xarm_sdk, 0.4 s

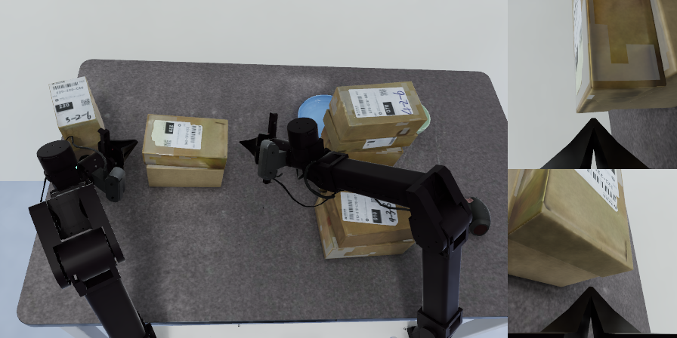R 458 76 128, 55 73 -41, 65 -6 76, 0. L 448 341 141, 75 -63 -20, -17 11 -98, 0. Camera -116 189 911, 53 -14 -84, -8 -99 11
right.set_servo_cartesian([458.4, 75.9, 127.7, 118.4, -30.2, 127.5])
right.set_gripper_position(0)
left.set_servo_cartesian([447.6, 341.2, 141.0, -101.7, -1.5, -129.9])
left.set_gripper_position(0)

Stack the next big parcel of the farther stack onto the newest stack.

right.set_servo_cartesian([458.4, 107.9, 120.9, 116.0, -29.3, 129.4])
left.set_servo_cartesian([473.6, 324.3, 131.5, -101.6, -1.2, -129.5])
